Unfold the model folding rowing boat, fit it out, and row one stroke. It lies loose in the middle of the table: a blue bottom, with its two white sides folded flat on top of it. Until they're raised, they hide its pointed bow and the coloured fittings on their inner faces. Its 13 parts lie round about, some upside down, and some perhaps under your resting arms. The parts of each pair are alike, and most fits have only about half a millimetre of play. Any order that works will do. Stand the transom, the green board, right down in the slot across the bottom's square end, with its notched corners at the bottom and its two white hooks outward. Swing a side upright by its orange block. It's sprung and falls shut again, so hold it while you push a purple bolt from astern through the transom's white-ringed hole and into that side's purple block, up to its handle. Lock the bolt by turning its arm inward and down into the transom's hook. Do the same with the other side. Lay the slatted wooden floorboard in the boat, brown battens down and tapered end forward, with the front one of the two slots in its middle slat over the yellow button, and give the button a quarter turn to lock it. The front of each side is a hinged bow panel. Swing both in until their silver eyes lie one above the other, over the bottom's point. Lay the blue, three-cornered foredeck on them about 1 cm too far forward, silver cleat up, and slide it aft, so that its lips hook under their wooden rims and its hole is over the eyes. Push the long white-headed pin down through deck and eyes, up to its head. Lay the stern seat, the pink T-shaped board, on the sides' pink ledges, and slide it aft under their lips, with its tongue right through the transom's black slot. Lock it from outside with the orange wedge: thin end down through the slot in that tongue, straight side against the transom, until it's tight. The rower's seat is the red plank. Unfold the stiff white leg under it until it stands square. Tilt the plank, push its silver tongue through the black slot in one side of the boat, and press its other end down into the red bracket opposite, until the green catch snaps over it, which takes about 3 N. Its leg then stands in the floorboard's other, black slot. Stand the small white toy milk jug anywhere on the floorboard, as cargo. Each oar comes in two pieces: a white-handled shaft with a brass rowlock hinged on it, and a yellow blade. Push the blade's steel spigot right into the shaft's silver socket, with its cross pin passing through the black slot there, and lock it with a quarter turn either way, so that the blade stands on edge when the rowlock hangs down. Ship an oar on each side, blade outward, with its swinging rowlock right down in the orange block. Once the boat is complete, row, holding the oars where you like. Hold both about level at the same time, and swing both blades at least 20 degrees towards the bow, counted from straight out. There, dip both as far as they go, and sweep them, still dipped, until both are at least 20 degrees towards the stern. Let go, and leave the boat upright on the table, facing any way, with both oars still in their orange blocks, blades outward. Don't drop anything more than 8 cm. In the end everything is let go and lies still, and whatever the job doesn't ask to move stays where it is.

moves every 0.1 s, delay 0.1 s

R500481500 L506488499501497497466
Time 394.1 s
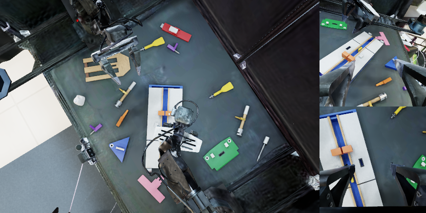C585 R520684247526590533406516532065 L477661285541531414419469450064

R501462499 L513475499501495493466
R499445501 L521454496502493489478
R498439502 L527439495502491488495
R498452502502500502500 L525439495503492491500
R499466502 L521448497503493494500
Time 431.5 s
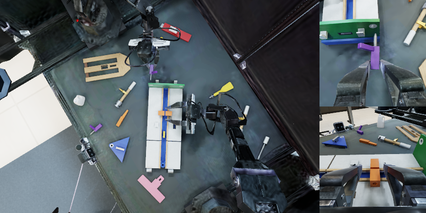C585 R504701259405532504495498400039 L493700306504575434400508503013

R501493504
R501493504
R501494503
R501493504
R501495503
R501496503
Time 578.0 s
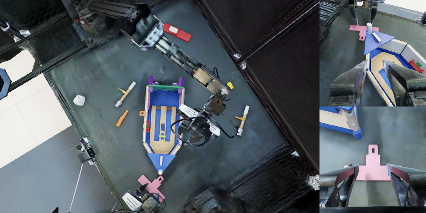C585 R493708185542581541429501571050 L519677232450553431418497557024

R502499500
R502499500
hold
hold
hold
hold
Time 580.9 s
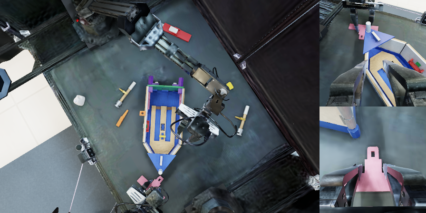C585 R496716188541581542429500570031 L518678234451553431417496556024

R501501499499501500470 L495496533499490499500
R501501499499501500470 L494496540499487499500
R501501499499500500470 L493498542500486500500
L493500535500489501500
L492502534500490501500
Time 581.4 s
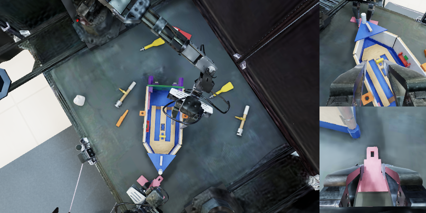C585 R496716188541581542429500570031 L516677249463553423409497542024

L491503537500489501500
L491502540501488500500
R501496499 L491503541501487500500
R500491499 L491504542500487501500
R500487499 L490505542500488501500
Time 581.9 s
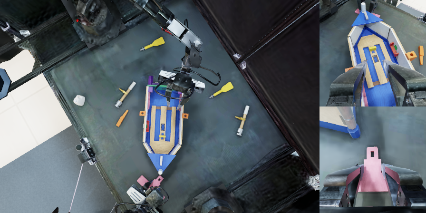C585 R496715188542581541429501570031 L512676266478553418403498525024

R496478502500499500490 L490506542501487501500
R490470505500497501490 L489506542501487501500
R486466507500497501490 L488507542501488502500
R480463512500495501490 L489508541500488502500
R475462516500493501490 L490508541500488502500
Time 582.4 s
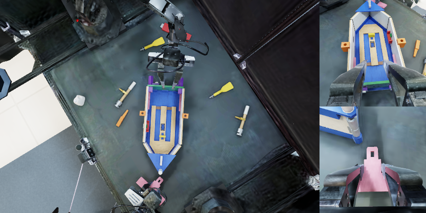C585 R493705190543580541426506567031 L508676286495552415400499505024

R472460519501491501490 L489509540501488502500
R479470514501494502490 L492509527501492502500
R481471517501493501490 L493509519501495502500
R480468523501491501490 L493509516501496503500
R479463530501490501490 L494509517501495503500
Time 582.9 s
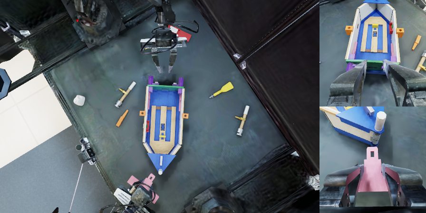C585 R486695197541580544418510557031 L505676296505552415400499493024

R484470522501494502490 L496510513501497503500
R488472526501493502490 L497509506
R488471531501491501490 L497509503
R488468538501490501490 L497509501
R490474529502493502490 L496509501
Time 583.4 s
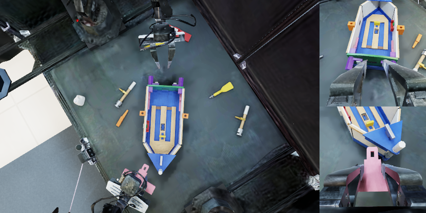C585 R483688208539580547413515547031 L505676299508552415400499491024

R494476531502493502490 L497510501
R496477535502491502490 L498509501
R498475543502491502490 L499507501
R498478533503494503490 L499503501
R500480532503494503490
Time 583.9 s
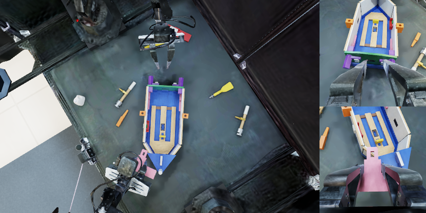C585 R484684221536579549409518538031 L504678299506553415400497491024

R501482536502492502490
R504482543502491502490
R503482534503495503490
R504482534503495503490
R505484536503493502490
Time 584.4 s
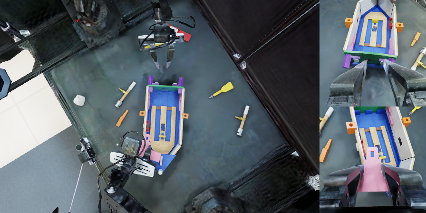C585 R487683234533580550406521528031 L504678299506553415400497491024

R508485543503492502490
R506484534504495502490
R507486533504495502490
R507487535503494502490
R511489542503493501490
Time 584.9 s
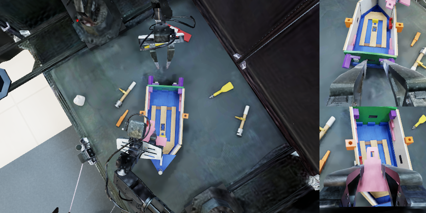C585 R493683249529580552404523519031 L504678299506553415400497491024

R508490533503496501490
R508492533503495501490
R508493535503494501490
R511493540503494501490
R510492533504496501490
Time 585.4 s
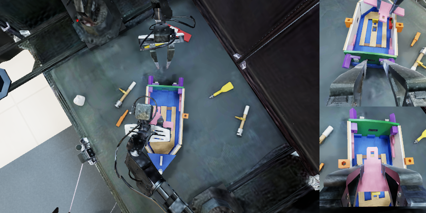C585 R498685261527580553404524512031 L504678299506553415400497491024

R507493528504496501490
R504493525503496501490
R503493524503496501490
R505493522503497502490
R502492519503497501490
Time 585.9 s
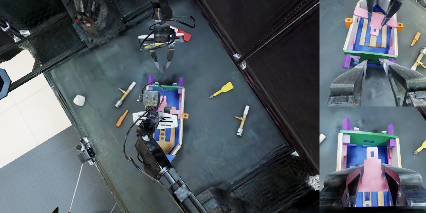C585 R503688269525580554404525508031 L504678299506553415400497491024

R500491517504497502490
R498490514504498502490
R498490512504498502490
R498493510503498501490
R498494510503498501490
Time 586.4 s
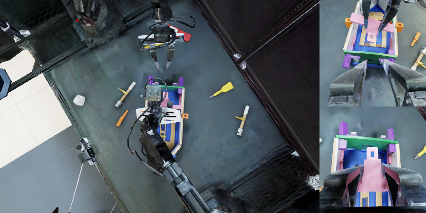C585 R505689272524580555403524507031 L504678299506553415400497491024

R498495510503498501490
R498493509503499501490
R496490507503499501490
R497488507503499501490
R496487507504499501490
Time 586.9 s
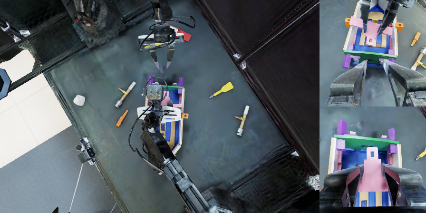C585 R505691273524580554403525506031 L504678299506553415400497491024

R496487507504499501490
R496488506503499502490
R496489505503499502490
R497491503
R499493502
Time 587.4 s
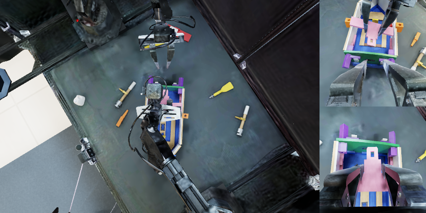C585 R504690274523579556403524506031 L504678299506553415400497491024

R499493502
R499496500
R500497500
hold
hold
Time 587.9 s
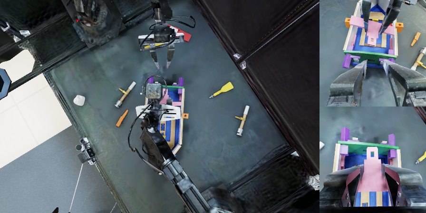C585 R504688275523579557403524506031 L504678299506553415400497491024

hold
hold
R501503500500501500490
R501506501500502501490
R500511501
R501517501499502500490
